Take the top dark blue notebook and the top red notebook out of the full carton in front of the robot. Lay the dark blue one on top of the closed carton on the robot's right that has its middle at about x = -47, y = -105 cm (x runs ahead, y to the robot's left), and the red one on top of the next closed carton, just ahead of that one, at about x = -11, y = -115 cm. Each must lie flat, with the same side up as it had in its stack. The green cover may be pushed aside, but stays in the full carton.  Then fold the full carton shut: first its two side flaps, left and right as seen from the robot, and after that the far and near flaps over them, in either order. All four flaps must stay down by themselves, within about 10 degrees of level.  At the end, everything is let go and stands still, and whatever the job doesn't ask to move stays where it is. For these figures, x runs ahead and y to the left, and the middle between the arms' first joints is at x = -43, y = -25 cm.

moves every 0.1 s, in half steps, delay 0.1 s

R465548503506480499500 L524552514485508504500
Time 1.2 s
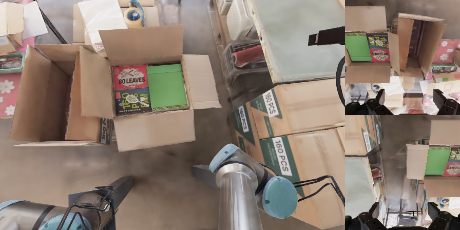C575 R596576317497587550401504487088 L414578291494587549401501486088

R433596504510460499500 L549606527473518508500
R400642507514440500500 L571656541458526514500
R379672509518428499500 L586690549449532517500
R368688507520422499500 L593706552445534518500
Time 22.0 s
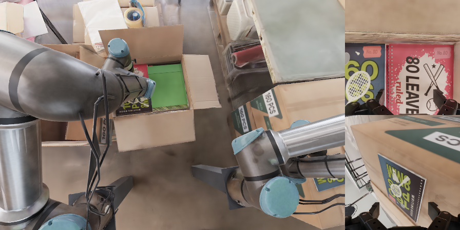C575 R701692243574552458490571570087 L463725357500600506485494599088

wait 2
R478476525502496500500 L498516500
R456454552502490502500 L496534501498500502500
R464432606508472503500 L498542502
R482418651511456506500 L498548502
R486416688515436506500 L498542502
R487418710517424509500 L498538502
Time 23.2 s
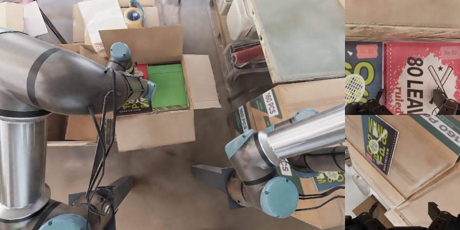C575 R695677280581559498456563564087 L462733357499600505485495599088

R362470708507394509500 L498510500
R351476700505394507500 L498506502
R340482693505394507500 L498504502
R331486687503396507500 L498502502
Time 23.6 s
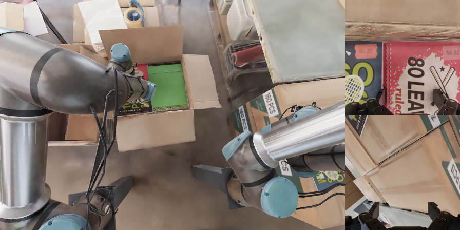C575 R680673306571562534430559540087 L462734357499600505485495599088

R320490678503396507500 L498502500
R313494671503396507500
R301498655503396507500
R295500644503396507500
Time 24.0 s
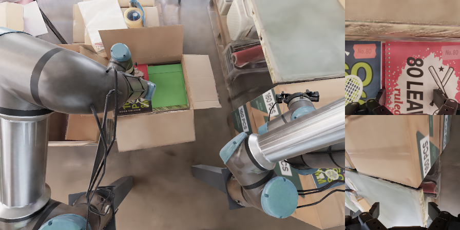C575 R659672328548563561418556507087 L462734357500600505485495599088

R285504626503398505500
R277508613503400505500
R270512593504404503500
R266516579504406503500
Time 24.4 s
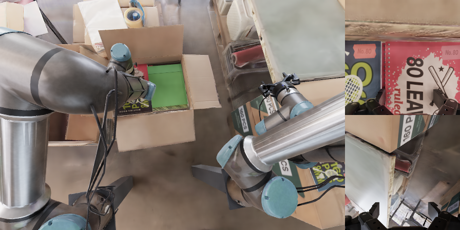C575 R634673344517563576421554472087 L462734357500600505485495599088

R260520562504410503500
R259526547502412502500
R255528533502414500500
R254532520502418500500
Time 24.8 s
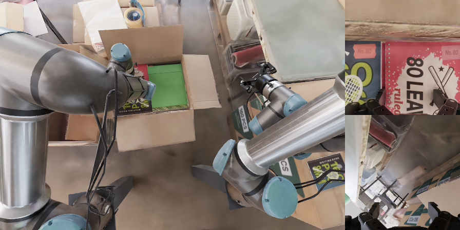C575 R605676352486563577437554445087 L462734357500600505485495599088

R254534508504420501500
R254536498504424499500
R255538492504426499500
R253538486504426499500
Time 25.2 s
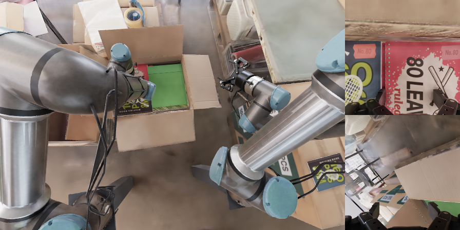C575 R576680354462562569459555427087 L462734357500600505485495599088

R254538484502428498500
R254538482502428498500
R256540482502428498500
R256542482502430498500
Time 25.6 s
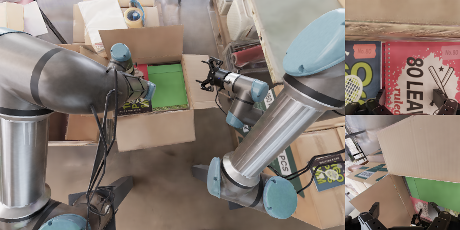C575 R546684353443561555483556419087 L462734357500600505485495599088

R269552492502438500500
R280562500502446500500
R310572514502462500500
R335578524502474500500
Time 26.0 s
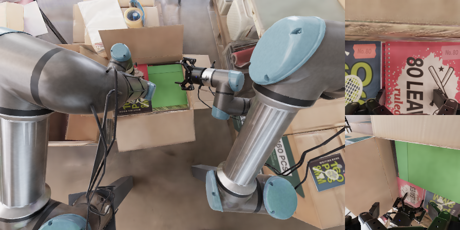C575 R518690352431561538505557418087 L462734357500600505485495599088

R368576529500486500500
R394570531500492500500
R424554525
R444542520
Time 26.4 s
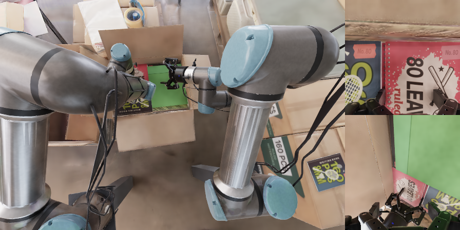C575 R501699355428561533511557419087 L462734357500600505485495599088

R464526513
R478516509
R489508504
R493504503
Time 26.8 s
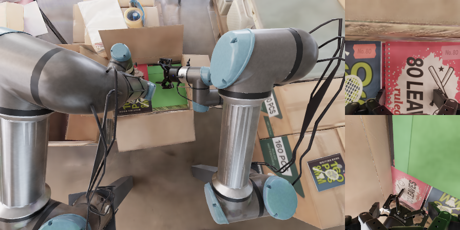C575 R496703357428561532512557419087 L462734357500600505485495599088

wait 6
L498500498
L496500499
L495500503
L495500507
L497498508
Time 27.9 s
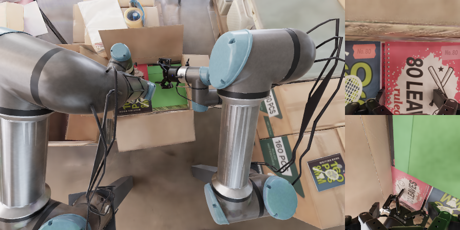C575 R495704357428561532512557419087 L462734358500600505485495599088

L497496506
L497490504
L498484502
L497472504
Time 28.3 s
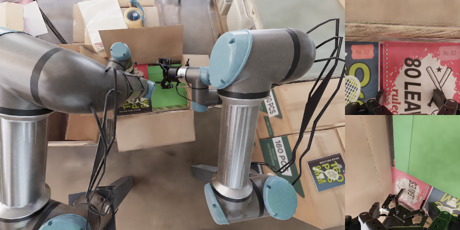C575 R495704357428561532512557419087 L462734358499600505485495599088

L499460506
L499450510
L498444512
L498440516
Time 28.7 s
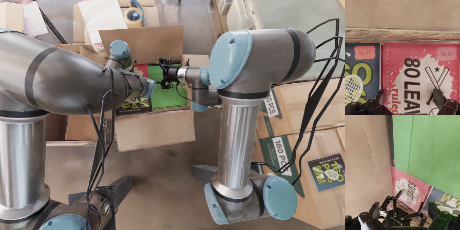C575 R495704357428561532512557419087 L462731358499600504485496599088

L497436518
L497436522
L497438524
L498442524
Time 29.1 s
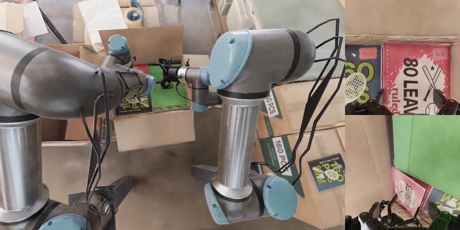C575 R495704357428561532512557419087 L461725359499600504485496599088

L498446524
L499454522
L499460520
L500470516
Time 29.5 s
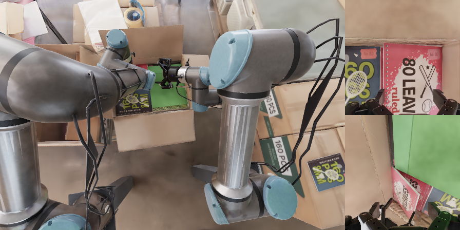C575 R495704357428561532512557419087 L461720361499600504485496599088

L500478514
L501484510
L499488508
L499490506
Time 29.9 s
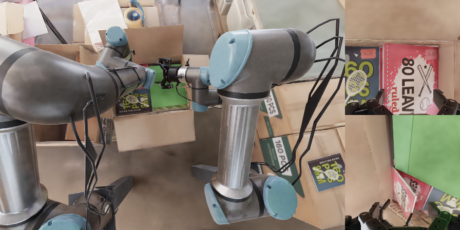C575 R495704357428561532512557419087 L461718362499600504485496599088

L499490506
L499490506
L499490506
L499492506
L499492504
L499492504
L499492504
R480514511 L499492504
R460528522500498498500 L499492504
R441546532 L499492504
R428560534 L499492504
R424564535 L499492504
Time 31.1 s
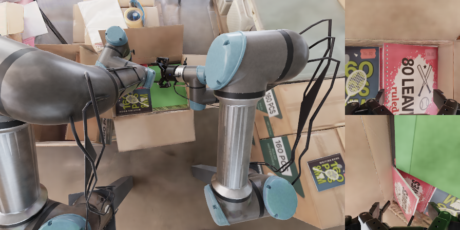C575 R492706360428561532513557419087 L461717362499600504485496599088

R422564535 L499492504
R432554535 L500492498
R440542534 L501490494
R458524526500500498485 L501458490
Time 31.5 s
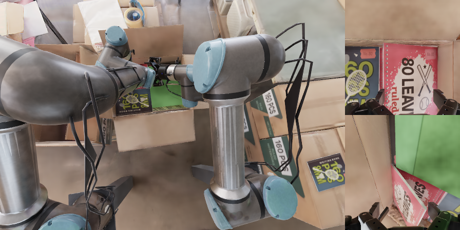C575 R483713364428561532513557419087 L461717362499600504485496599088

R471508518500500498485 L500426488
R482492512500500500465 L490372484
R491480509500500500465 L480328483
R495472507500500500460 L455302473
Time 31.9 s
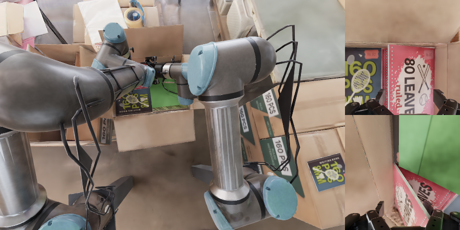C575 R479715367428562532513557419072 L461710361499600505485495599088

R497466510500500500460 L431290463
R499468510500500500460 L418304456
R499472510500500500464 L410322450
R501476510500500500463 L424360454
